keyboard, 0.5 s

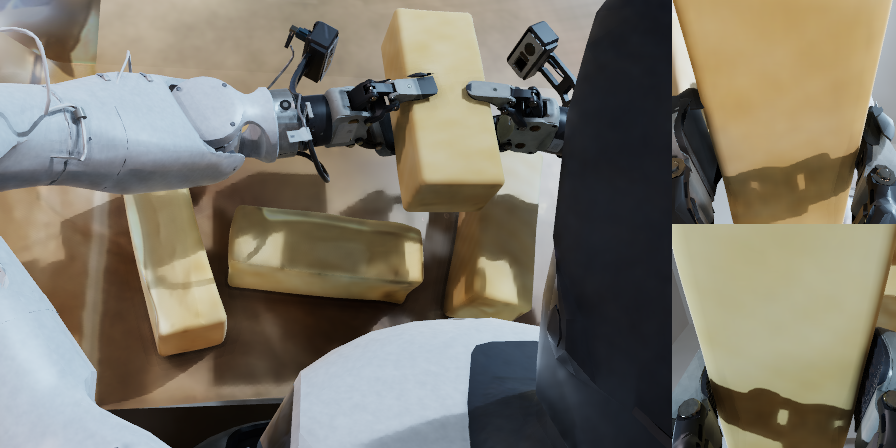R 271 622 436, -100 0 10, 0 100 0, 82. L 221 622 433, 97 0 25, 0 -100 0, 82. Camera 847, 18 90 40, 98 -20 0

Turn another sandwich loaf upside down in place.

R> f1 x41 L> r1 z21
